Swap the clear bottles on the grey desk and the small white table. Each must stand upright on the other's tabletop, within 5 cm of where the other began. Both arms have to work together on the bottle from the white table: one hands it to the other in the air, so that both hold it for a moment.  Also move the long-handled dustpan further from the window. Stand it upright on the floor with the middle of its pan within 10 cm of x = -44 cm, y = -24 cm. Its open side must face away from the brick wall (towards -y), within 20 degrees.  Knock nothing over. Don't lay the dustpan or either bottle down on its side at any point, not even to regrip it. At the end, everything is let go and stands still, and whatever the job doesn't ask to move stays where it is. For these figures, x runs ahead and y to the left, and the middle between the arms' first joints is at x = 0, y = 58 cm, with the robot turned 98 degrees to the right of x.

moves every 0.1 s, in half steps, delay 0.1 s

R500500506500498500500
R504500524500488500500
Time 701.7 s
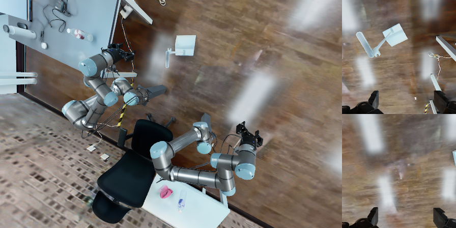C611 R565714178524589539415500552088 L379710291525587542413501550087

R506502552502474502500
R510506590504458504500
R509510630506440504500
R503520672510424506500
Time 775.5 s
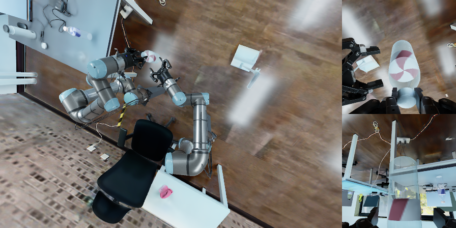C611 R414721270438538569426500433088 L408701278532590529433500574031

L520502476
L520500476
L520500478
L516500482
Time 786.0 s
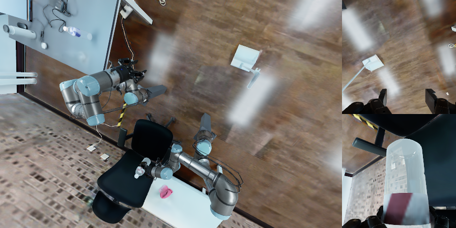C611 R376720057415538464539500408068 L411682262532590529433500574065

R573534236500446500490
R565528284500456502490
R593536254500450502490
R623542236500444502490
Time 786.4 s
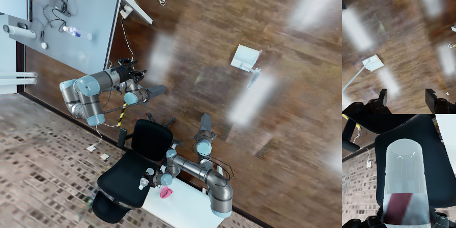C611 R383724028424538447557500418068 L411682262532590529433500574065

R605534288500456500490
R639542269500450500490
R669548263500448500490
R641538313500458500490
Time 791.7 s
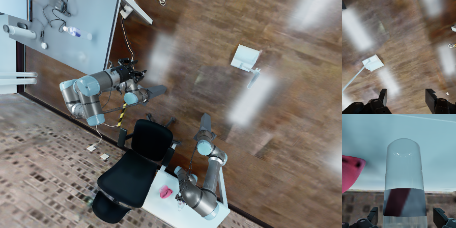C611 R458761000475538411596500473088 L411682262532590529433500574065

R526420592
R524428584
R520438574
R514458552
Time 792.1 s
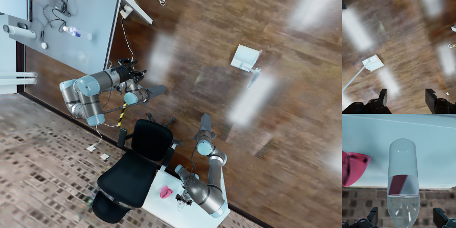C611 R461752000475538411596500473088 L411682262532590529433500574065

R508472534
R504484518
R502492508
R500496504
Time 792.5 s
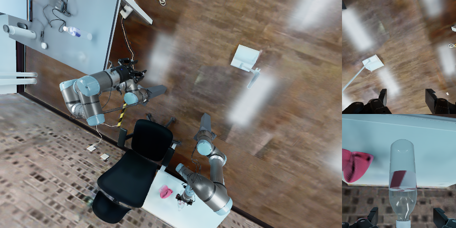C611 R462748000475538411596500473088 L411682262532590529433500574065

hold
hold
hold
hold
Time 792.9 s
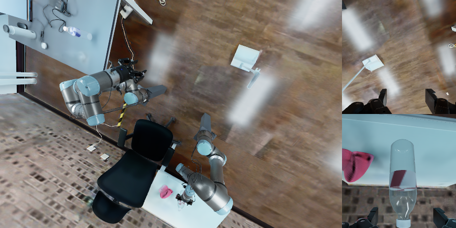C611 R462748000475538411596500473088 L411682262532590529433500574065

hold
hold
hold
hold
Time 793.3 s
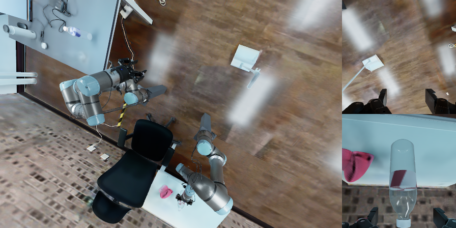C611 R462747000475538411596500473088 L411682262532590529433500574065

hold
hold
hold
hold
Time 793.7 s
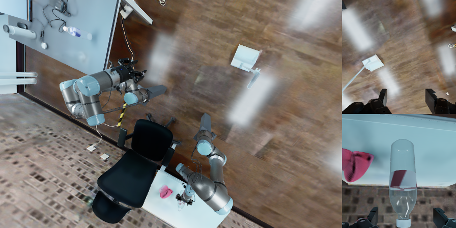C611 R462747000475538411596500473088 L411682262532590529433500574065

hold
hold
hold
hold
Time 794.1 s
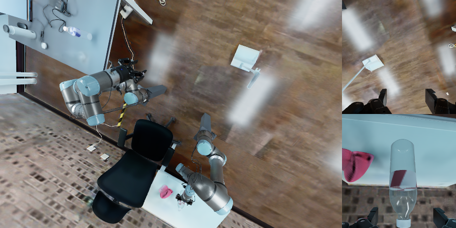C611 R462747000475537411596500473088 L411682262532590529433500574065

done
